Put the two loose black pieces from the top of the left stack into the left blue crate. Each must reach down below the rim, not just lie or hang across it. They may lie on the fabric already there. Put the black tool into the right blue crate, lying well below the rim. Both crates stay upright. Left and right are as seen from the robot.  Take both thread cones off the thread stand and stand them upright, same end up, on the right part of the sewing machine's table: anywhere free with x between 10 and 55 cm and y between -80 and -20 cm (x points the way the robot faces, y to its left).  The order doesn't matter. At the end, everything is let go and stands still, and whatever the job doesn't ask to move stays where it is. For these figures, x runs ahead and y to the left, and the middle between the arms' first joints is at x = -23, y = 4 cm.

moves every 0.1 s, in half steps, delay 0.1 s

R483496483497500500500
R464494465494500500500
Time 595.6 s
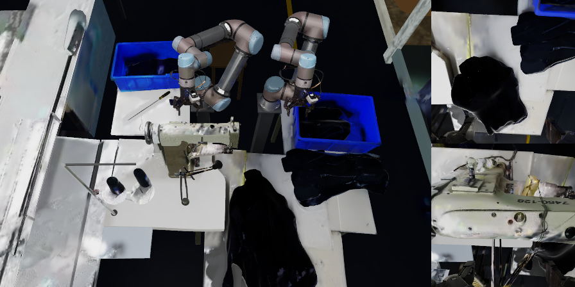C563 R466863472500587451600500499088 L608861471498587450600500496088

R430488434490500501500
R403482409487500500500
R381478386484500500500
R365474371482500500500
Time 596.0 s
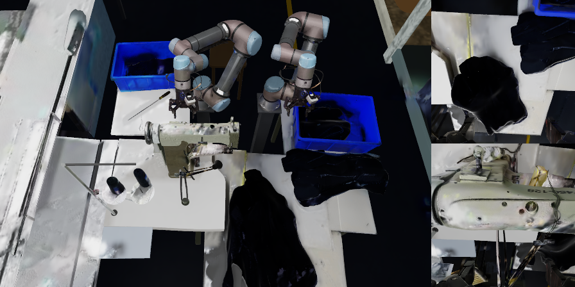C563 R459861466500586449600500499088 L608861471498587450600500496088

R356474363482500500500
R350472360479500500500
R349474358479502500500
R348474357479502500500
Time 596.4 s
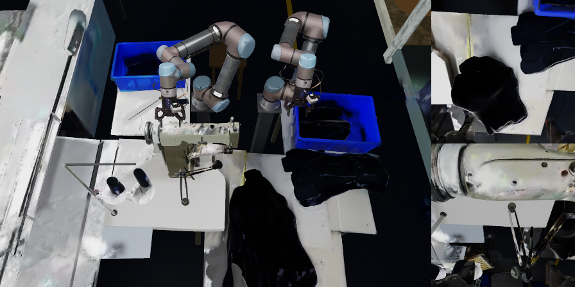C563 R442858450500581442600499499088 L608861471498587450600500496088

R349478353479502500500
R352480350480500499500
R360492343482500500500
R368502337482500500500
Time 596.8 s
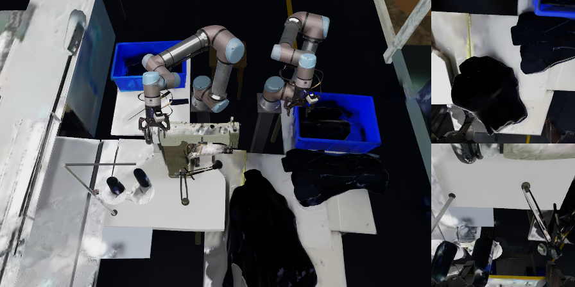C563 R424855432500576435600499499088 L608861471498587450600500496088

R391518340486500499500
R415532346489500499500
R443538372493500501500
R465538398
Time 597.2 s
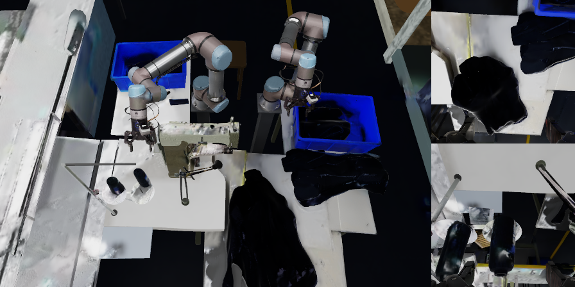C563 R410856413500572431600499499088 L608861471498587450600500496088

R481530432
R490520458
R496510477
R498506489
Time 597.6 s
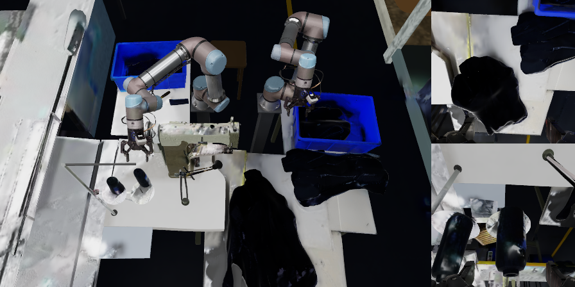C563 R407860404500571430600499499088 L608861471498587450600500496088

R500502494
hold
hold
hold
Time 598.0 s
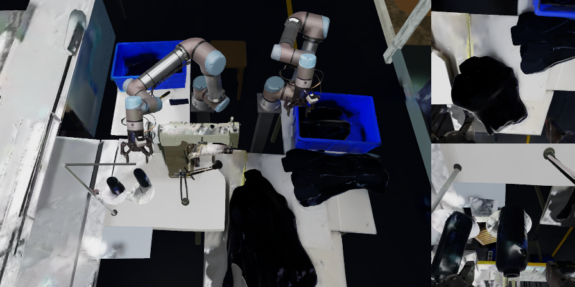C563 R407861403500571429600499499088 L608861471498587450600500496088

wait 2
R502514490
R506528479
R507544465
R508558454
R505564448500500500492
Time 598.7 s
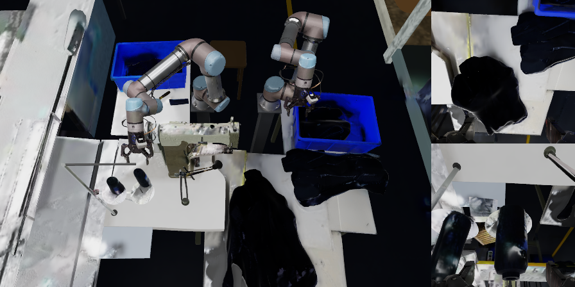C563 R407863401499571429600500499088 L608861471498587450600500496088

R504566444500500500492
R502558448500500500490
R501550455
R501536467502500499460
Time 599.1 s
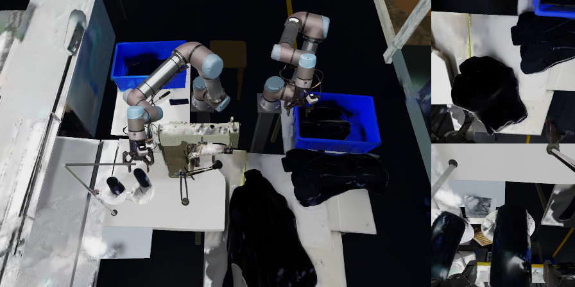C563 R408870394499571429600500499081 L608861471498587450600500496088

R500522479500500500460
R501512489500500500460
R500506494500500500460
R500504497500500500460
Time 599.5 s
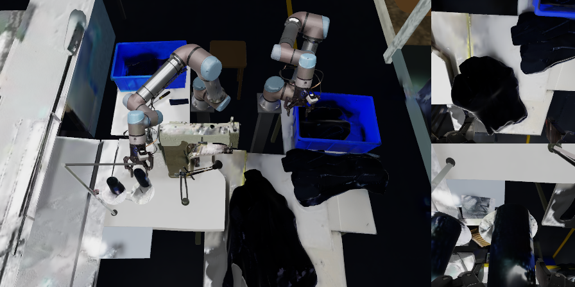C563 R408874391499571429600500499061 L608861471498587450600500496088

R499504498500500500460
R499504498500500500460
R500504500500500500460
hold
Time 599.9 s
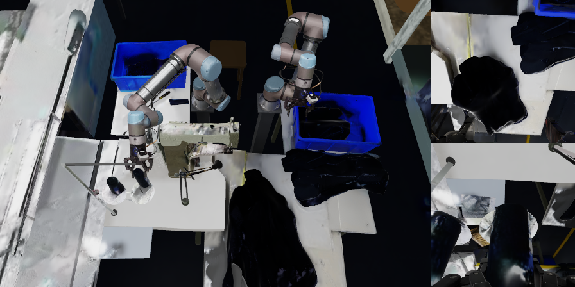C563 R408874391499571429600500499055 L608861471498587450600500496088

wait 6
R501476502
R501448502
R500410503
R498376501
R481376524
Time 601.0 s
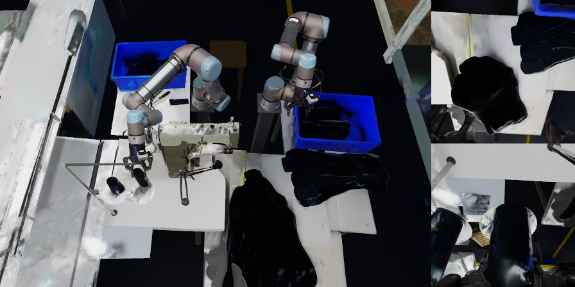C563 R408869391500571430600499499055 L608861471498587450600500496088

R465390546
R455422558
R451448563
R462468548
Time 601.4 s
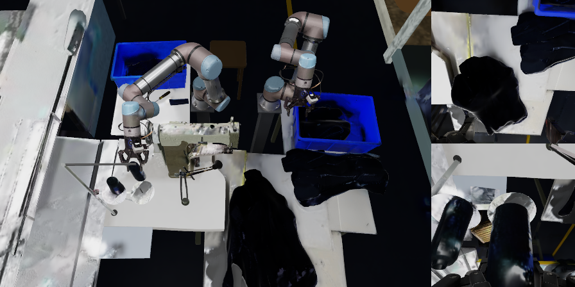C563 R404857394500571430600499499055 L608861471498587450600500496088

R475480532
R487486519
R494490511
R498492507
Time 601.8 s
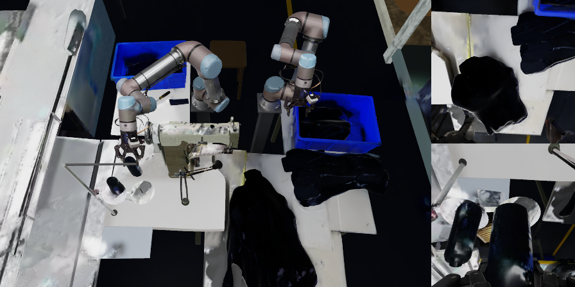C563 R401855399500571430600499499055 L608861471498587450600500496088

R500494506
R501496502
hold
hold
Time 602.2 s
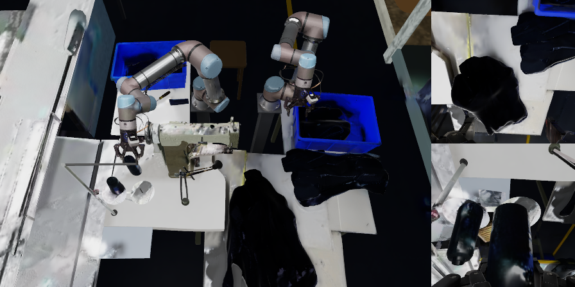C563 R400854400499571429600500499055 L608861471498587450600500496088

hold
R484502519502490499490
R467504539502480499490
R438522569502460499490
R415536594499444498490
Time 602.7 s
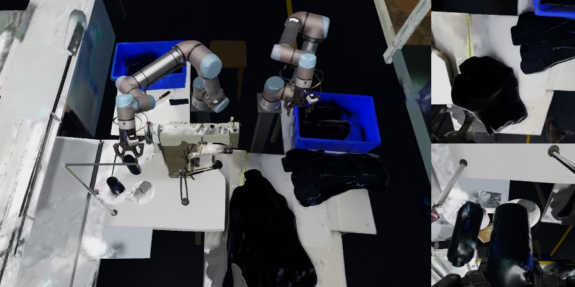C563 R399854402502571430600499503055 L608861471498587450600500496088

R406580594499434498490
R404616588499430498490
R420652564497436500490
R434678543497442500490
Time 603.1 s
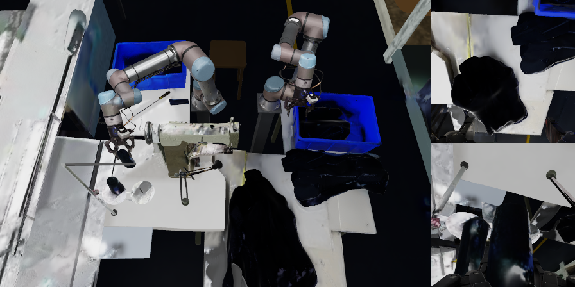C563 R389862412520572433596499528055 L608861471498587450600500496088

R450694525497452500490
R462706514499460498490
R471714506499468498490
R479716503500476497490
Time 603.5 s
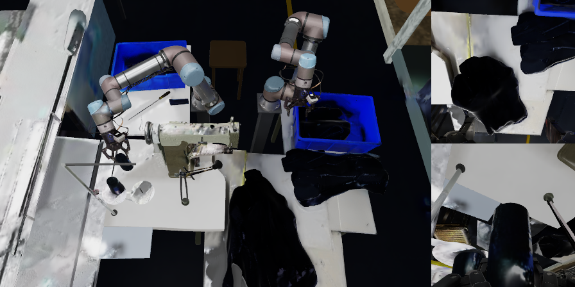C563 R382884416534571438588500548055 L608861471498587450600500496088

R484718500499482498490
R490718498500488500490
R493720498500492500490
R497720497
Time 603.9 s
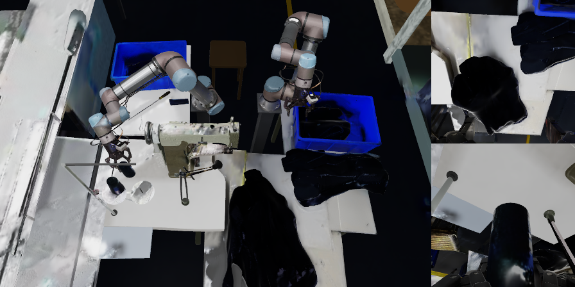C563 R380910416539571441583499555055 L608861471498587450600500496088

R499720498
R500720497
R503716497
R503712497
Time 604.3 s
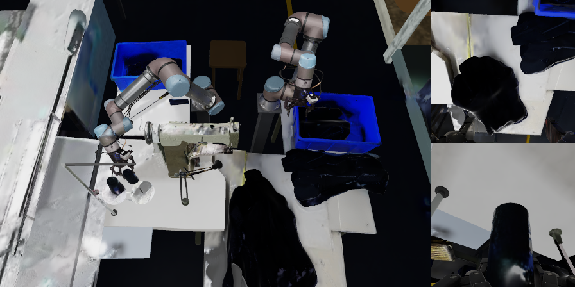C563 R380936416540571442583500556055 L608861471498587450600500496088

R503686497
R504662499
R503624500
R503592500
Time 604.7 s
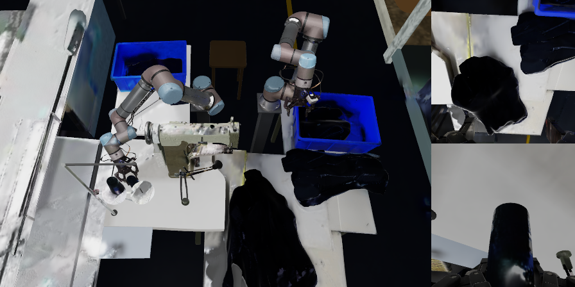C563 R380958415540571442583500556055 L608861471498587450600500496088

R503564500
R503546500
R503530500
R501520502
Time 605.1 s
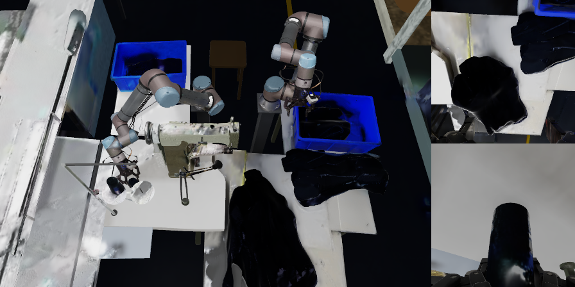C563 R380967415540571442583500556055 L608861471498587450600500496088

R501514502502500499521
R501510502502500499521
R500508500502500499521
R500506500502500499521
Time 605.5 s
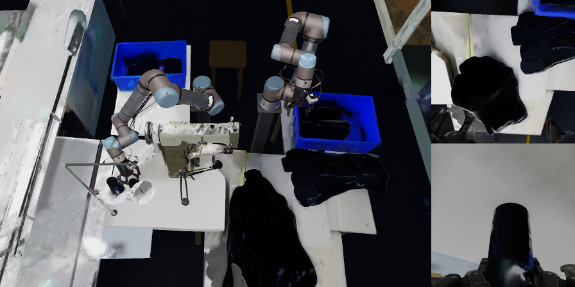C563 R380968415540571442583499556055 L608861471498587450600500496088

R500506500500500500520
R500504500
hold
hold
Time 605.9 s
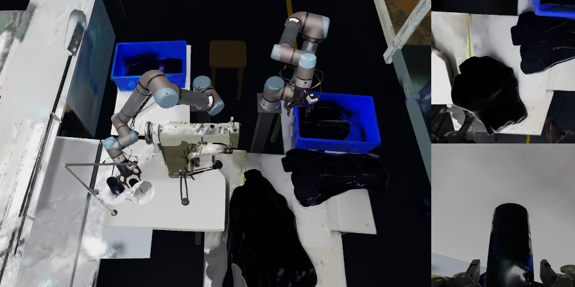C563 R380969415540571442583499556076 L608861471498587450600500496088

R497476505
R492450512
R486404520500502500510
R477360528500504500510
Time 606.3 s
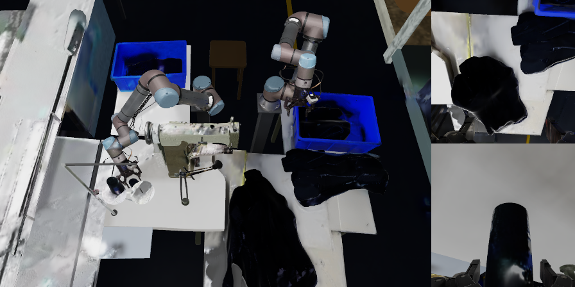C563 R380968416541571442582499557076 L608861471498587450600500496088

R472328529500508500512
R468306530500510500512
R470292526500514500505
R471284522498516501500
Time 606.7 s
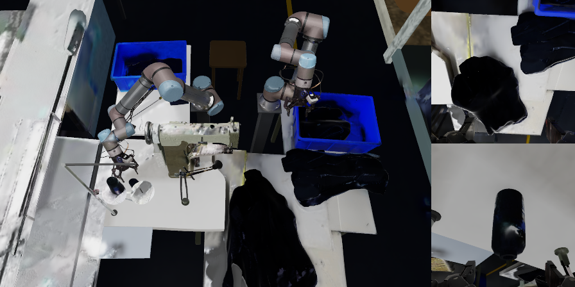C563 R377949419539571441584498554086 L608861471498587450600500496088

R473280518498518501500
R475278514498520501500
R478278508498524501500
R480278504500526500500
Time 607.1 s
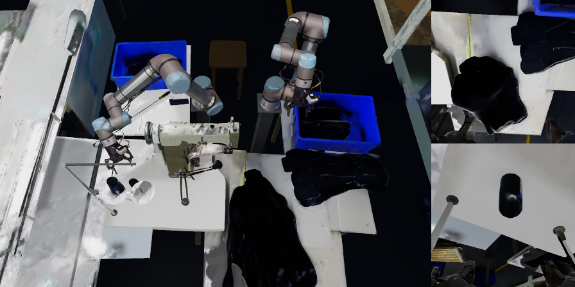C563 R374924421535571439588499548087 L608861471498587450600500496088

R487278490500530500500
R490280479500534500500
R499286456500540500500
R509290437498546501500
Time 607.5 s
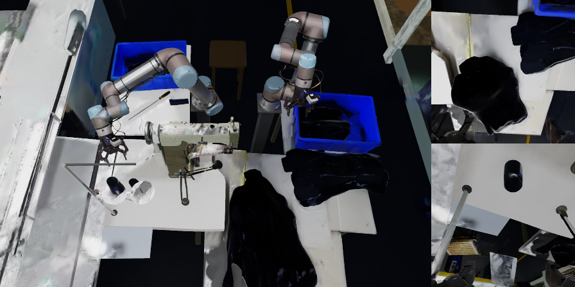C563 R371898420527571435593498537087 L608861471498587450600500496088

R519302412498552501500
R526312393498556501500
R529338380498552501500
R529362372498548501500
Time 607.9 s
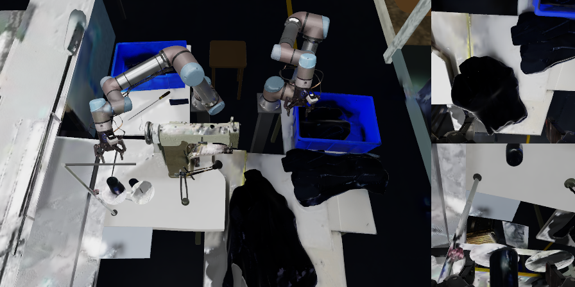C563 R373876410513571431598498517087 L608861471498587450600500496088

R523400385498536501500
R516438402498524501500
R508464433498514501500
R504480459498508501500
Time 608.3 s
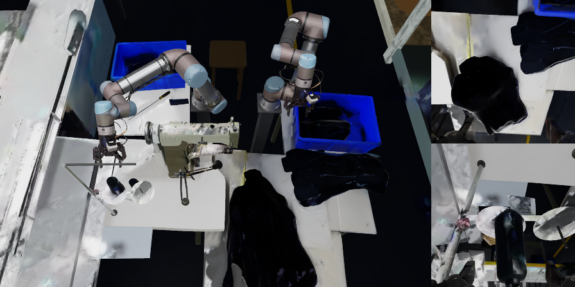C563 R375863397502571430600499501087 L608861471498587450600500496088

R502490477
R502494490
R502496496
R502496499
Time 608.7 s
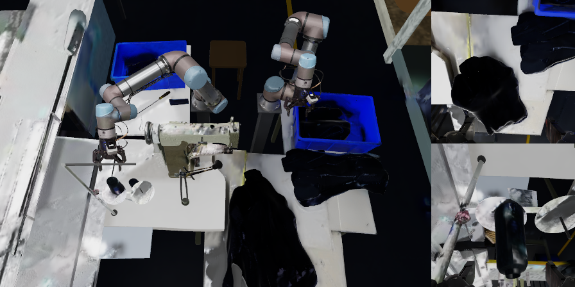C563 R376861393500571429600499499087 L608861471498587450600500496088

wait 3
R501518486
R504540470
R504560452500500500494
R503578439502500499494
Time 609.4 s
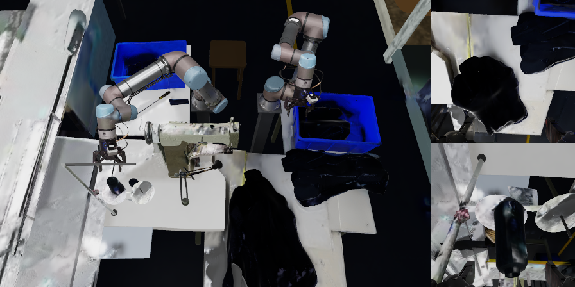C563 R376862391499571429600500498087 L608861471498587450600500496088

R502576438502500499490
R502572441502500499490
R501550455500500500460
R501534470500500500460
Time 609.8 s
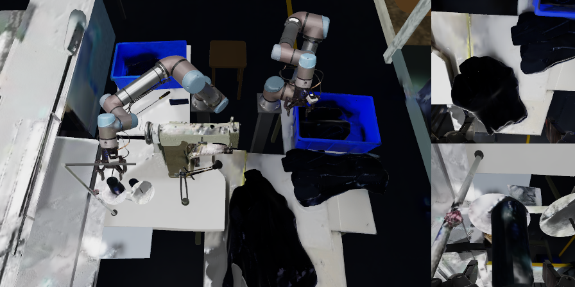C563 R376871384499571429600499498080 L608861471498587450600500496088

R500520484500500500460
R501512492500500500460
R499506496500500500460
R499504498500500500460
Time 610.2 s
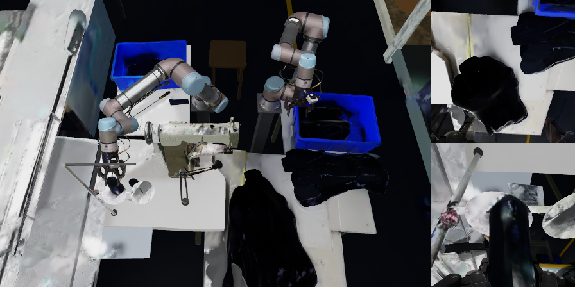C563 R376873381499571429600500498054 L608861471498587450600500496088

R499504498502500499460
R500504500502500499460
R500504500
R501504502
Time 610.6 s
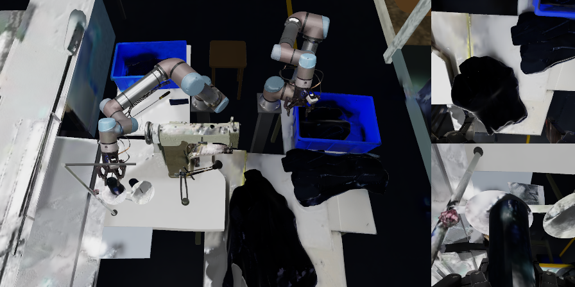C563 R376873381499571429600500498054 L608861471498587450600500496088

R501504502
R501504502
R501504502
R501504502
R501504502
R501478502
R501450502
R500412503
R500378503
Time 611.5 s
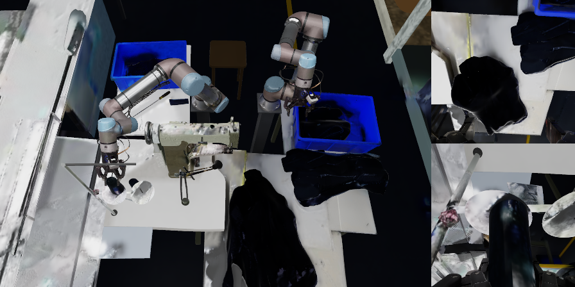C563 R376872381499571430600499498054 L608861471498587450600500496088

R491380529
R483392554
R478422569
R476446576
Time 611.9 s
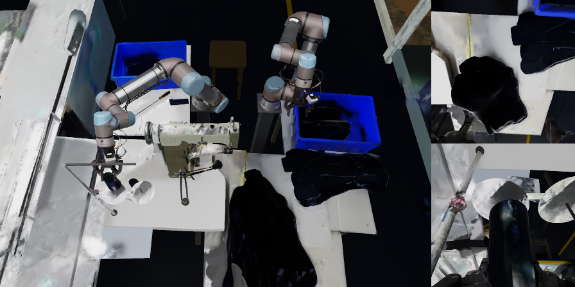C563 R375860383500571430600499498054 L608861471498587450600500496088

R483466560
R488480542
R495488525
R499490514
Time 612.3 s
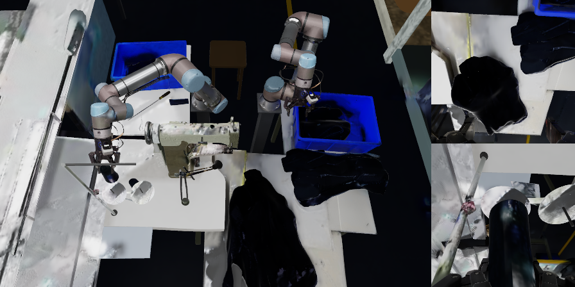C563 R373855390500571430600499498054 L608861471498587450600500496088

R501492510
R501492507
R501494504
R500494503
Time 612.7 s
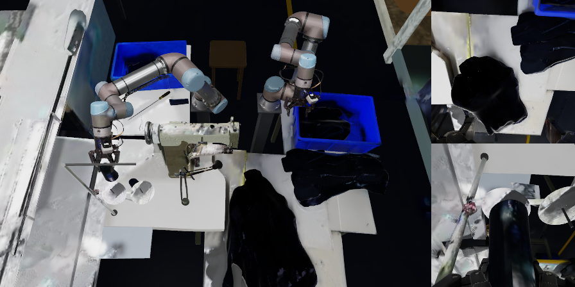C563 R372855391499571430600499498054 L608861471498587450600500496088

hold
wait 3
R491500523500496500490
R484500548500492500490
R467504594500486500490
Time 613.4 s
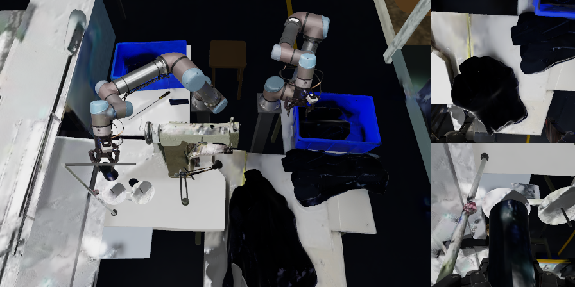C563 R372854393500571430600499499054 L608861471498587450600500496088

R458510632499482498490
R447530659499476498490
R443546676499474498490
R445580672500472500490
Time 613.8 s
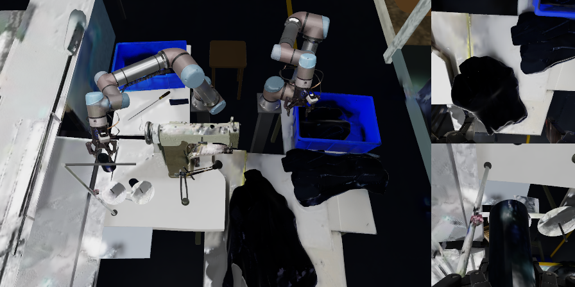C563 R367855406505571430600499506054 L608861471498587450600500496088

R448608663500472500490
R457642637500474500490
R464668615499474498490
R472688590499478498490
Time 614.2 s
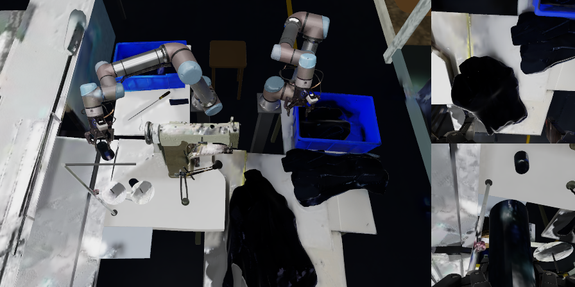C563 R361867426513571431598499518054 L608861471498587450600500496088

R479700571499480498490
R483712554500484500490
R488718542500486500490
R491720529500490500490
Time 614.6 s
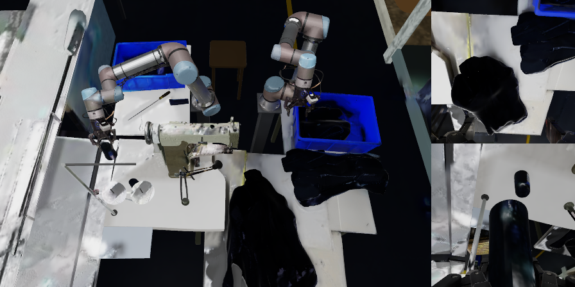C563 R358889435519571432597499526054 L608861471498587450600500496088

R496722520500494500490
R499724511
R501724504
R501724502
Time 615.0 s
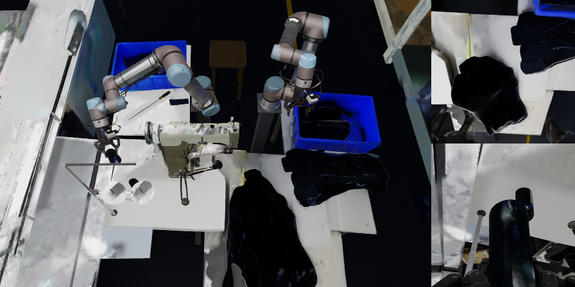C563 R357915438521571433596500529054 L608861471498587450600500496088

R503724500
R504720499
R504718499
R506692498
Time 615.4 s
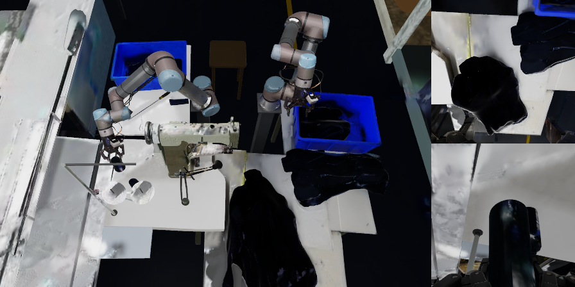C563 R356942438521571433596500529054 L608861471498587450600500496088

R506668498
R506628498
R507596499
R506566500
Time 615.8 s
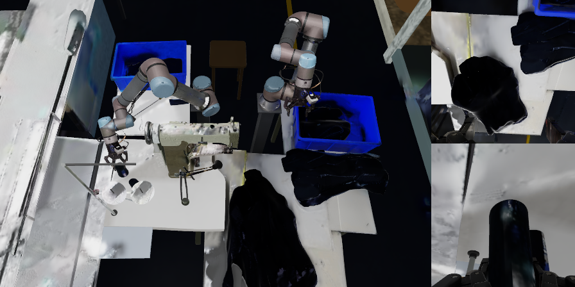C563 R356962438521571432596500529054 L608861471498587450600500496088

R506548500
R504532499
R504522499
R504514499500500497522
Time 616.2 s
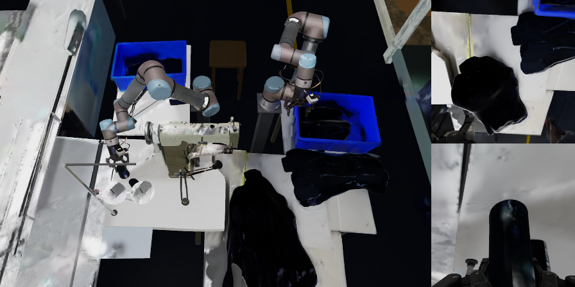C563 R356967438521571432596500529054 L608861471498587450600500496088

R504510499500500497522
R504508499500500497522
R503506500502500499522
R503504500500500500522
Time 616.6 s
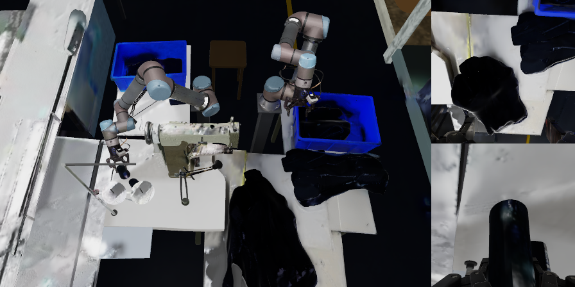C563 R357969438521571432596499529062 L608861471498587450600500496088

R503502500500500500505
hold
hold
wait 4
R493478519
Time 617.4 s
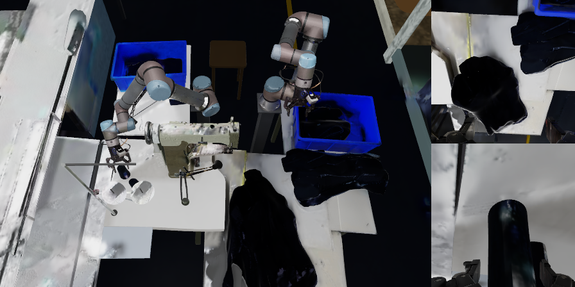C563 R357969438521571433596499529076 L608861471498587450600500496088

R486458539
R478428579503502500511
R474404614504506499511
R490414651517522496511
R508430681526538493511
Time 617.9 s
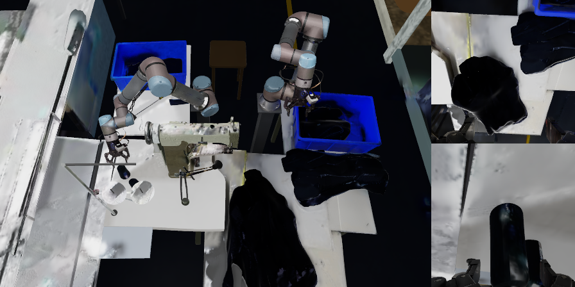C563 R355962446521571433596499528079 L608861471498587450600500496088

R528458701538554489505
R544480713545566488500
R552496719551574485500
R557504723554578486500
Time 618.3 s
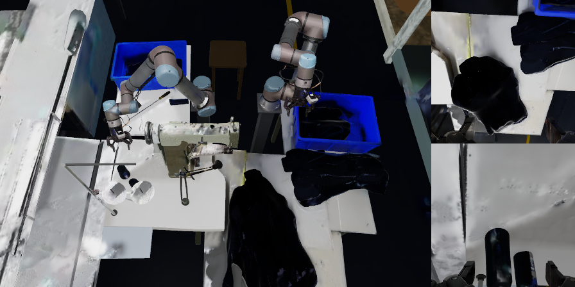C563 R357956469512580441599492508087 L608861471498587450600500496088

R560510723555582484500
R561512724555582484500
R566516723555582484500
R568518724554580483500
